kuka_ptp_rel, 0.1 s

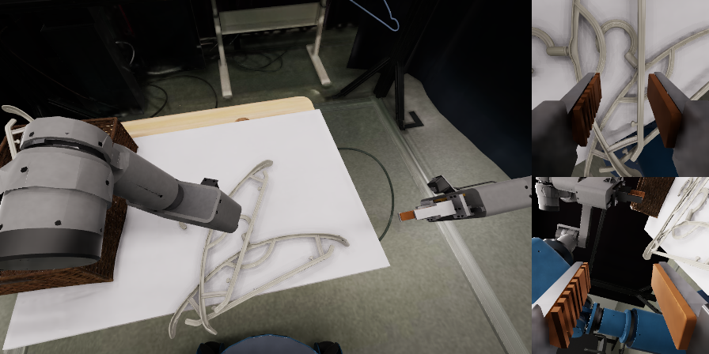R joints 7 44 -52 -5 -95 135, 470 -254 172, -21 98 0, 30 6 -95, 36. L joints -40 74 -99 -87 76 -68, 474 92 145, 16 -23 -96, -28 -94 18, 27. Base. Camera 299 -1 586, 52 1 -86, 0 -100 -1

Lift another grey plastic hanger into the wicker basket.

R: GRIP(35.8)
L: PTP_REL {A1 0.95, A2 0.48, A3 0.60, A4 0.99, A5 0.02, A6 0.00}
L: GRIP(26.8)
